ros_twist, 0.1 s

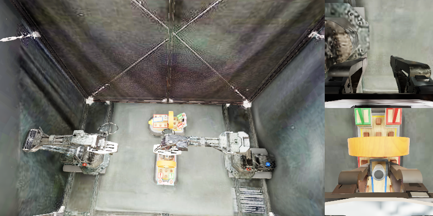R -6 3 150, -18 0 -98, 4 100 0, 30. L -2 334 200, 0 0 -100, 0 -100 0, 41. Camera -219 19 1228, 44 2 -90, 3 -100 0

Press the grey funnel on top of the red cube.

right_twist: {linear: {x: -0.001, y: 0.013, z: 0.058}, angular: {x: 0.12, y: 0.01, z: -0.02}}
right_gripper: {position: 0.000}
left_twist: {linear: {x: 0.000, y: 0.000, z: 0.000}, angular: {x: 0.00, y: 0.00, z: 0.00}}
left_gripper: {position: 0.042}
